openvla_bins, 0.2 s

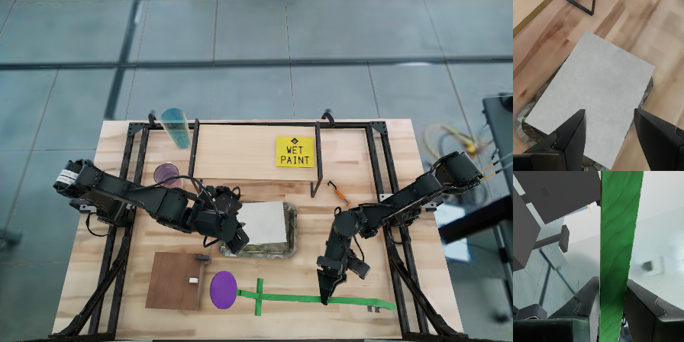R 165 309 752, -32 88 -36, -33 -46 -83, 15. L -50 131 842, 55 10 83, 56 70 -45, 34. Camera 1038, -1 -42 -91

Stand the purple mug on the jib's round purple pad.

128 128 128 128 128 128 0 121 122 132 128 123 122 111
